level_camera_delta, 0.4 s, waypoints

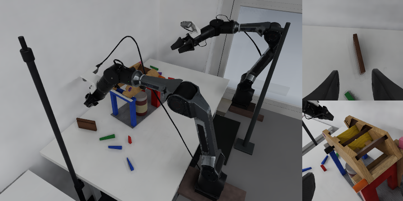R 128 457 966, -87 34 -36, -27 28 92, 88. L -249 568 692, -56 79 25, 40 0 92, 32. Camera 775, 0 63 78, 100 0 0

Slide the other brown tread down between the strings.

R500500500500500500501 L489509508498498503501
